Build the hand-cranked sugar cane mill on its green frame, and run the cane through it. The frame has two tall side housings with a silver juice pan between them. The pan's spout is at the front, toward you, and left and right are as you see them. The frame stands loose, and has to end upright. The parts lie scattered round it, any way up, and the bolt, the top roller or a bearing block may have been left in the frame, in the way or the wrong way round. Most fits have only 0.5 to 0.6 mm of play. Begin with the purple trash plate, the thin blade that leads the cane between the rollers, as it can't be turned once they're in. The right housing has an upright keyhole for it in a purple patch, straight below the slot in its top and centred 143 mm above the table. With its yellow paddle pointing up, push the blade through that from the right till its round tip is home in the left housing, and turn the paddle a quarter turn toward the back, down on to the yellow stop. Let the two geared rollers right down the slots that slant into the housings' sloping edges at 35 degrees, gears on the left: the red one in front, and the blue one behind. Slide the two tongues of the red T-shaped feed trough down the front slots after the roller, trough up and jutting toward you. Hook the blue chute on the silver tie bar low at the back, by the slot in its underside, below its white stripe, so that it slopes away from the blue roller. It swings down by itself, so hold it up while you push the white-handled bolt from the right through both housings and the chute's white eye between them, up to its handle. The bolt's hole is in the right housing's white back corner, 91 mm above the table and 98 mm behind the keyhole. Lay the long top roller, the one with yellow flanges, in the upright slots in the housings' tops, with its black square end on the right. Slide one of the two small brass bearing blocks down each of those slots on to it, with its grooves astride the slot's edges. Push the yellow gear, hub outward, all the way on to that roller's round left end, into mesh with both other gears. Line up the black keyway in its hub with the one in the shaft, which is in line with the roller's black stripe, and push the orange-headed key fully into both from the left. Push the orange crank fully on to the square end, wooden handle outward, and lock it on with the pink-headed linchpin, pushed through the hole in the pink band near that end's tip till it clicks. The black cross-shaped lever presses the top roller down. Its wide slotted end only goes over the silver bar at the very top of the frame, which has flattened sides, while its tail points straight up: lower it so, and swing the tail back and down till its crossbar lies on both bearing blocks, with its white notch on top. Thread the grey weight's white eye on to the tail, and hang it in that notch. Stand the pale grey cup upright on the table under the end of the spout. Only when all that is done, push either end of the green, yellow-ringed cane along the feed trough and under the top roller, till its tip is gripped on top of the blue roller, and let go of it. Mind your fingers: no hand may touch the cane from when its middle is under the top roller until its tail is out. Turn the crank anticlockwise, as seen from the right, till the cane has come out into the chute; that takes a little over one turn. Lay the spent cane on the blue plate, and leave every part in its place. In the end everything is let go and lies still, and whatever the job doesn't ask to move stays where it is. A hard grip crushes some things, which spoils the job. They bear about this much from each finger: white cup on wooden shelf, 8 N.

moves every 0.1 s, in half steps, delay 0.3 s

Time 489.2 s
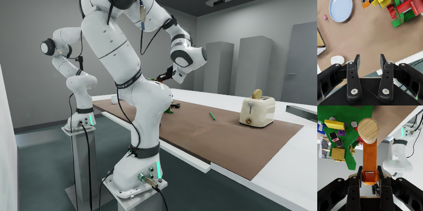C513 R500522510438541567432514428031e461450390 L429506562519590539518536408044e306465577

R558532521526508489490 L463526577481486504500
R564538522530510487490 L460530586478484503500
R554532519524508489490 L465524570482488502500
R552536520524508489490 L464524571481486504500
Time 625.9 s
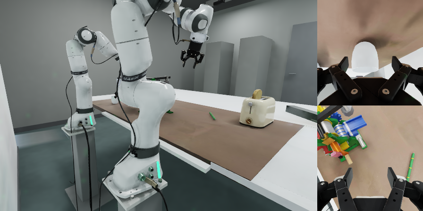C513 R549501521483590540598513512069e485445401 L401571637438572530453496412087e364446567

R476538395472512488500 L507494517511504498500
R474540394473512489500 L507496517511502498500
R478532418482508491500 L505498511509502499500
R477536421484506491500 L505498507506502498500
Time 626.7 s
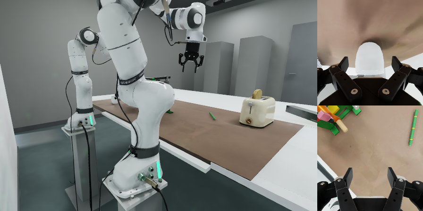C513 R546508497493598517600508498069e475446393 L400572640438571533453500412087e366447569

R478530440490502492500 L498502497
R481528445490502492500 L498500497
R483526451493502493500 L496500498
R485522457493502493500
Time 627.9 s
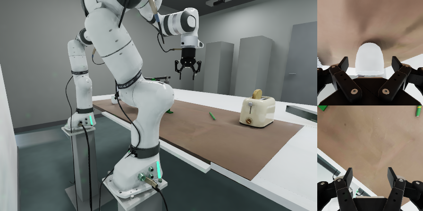C513 R540519478498600501599502489069e465450385 L401573640438571534453500412087e366447569

R497504488
R497504488
R497504488
R497504488
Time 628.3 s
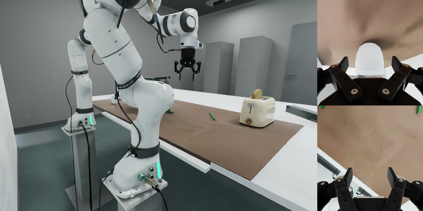C513 R539519477498600500599502489069e464450385 L401573640438571534453500412087e366447569

R497502492
R499502496
hold
R504502502
R506502505
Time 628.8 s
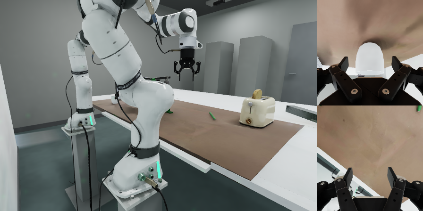C513 R538520475499600500599501489069e462451384 L401573640438571534453501412087e366447568

R506500505
R503500505
R502500503
R501500504
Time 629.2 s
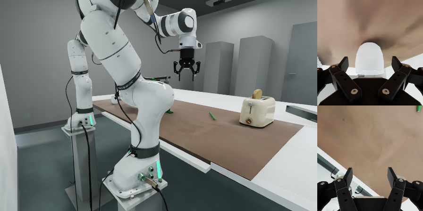C513 R538520475500600500599500490069e461451383 L401572640438571534453501412087e366447568

R501500504
R501502504
hold
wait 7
R498496501
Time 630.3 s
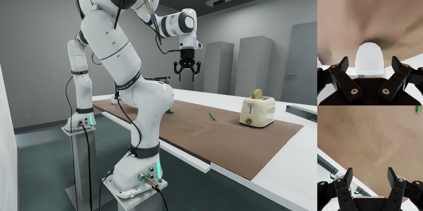C513 R539520475500600500600500490069e462451383 L401573640438571534453501412087e366447568

R498496501
R498496501 L486518507
R498496501 L473530514
L473532514
L470538513
L474538515
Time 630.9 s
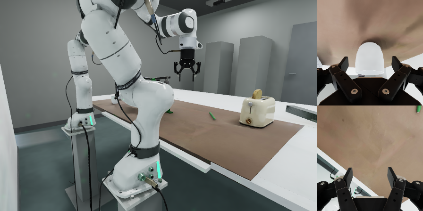C513 R539520475500600500600500490069e462451383 L400573640438571534452501412087e366447568

L477536516
L483532514
L486530512
L489530512
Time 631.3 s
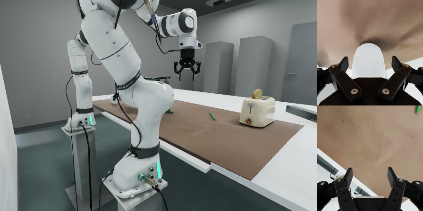C513 R539520475500600500600500490069e462451383 L396576642439571534452501412087e365447569

L489532512
L489532512
L487532513
L490532514
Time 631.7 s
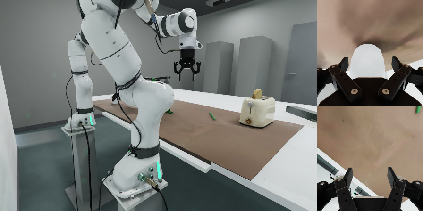C513 R539520475500600500600500490069e462451383 L393578643439571535452501413087e365447570

L492526513
L495522511
L498520508
L500518507
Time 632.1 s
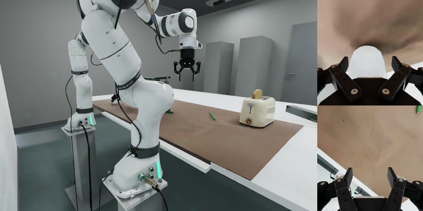C513 R539520475500600500600500490069e462451383 L392581644439571535452501413087e366447571

L500518507
L500516507
L501510509
L504504509
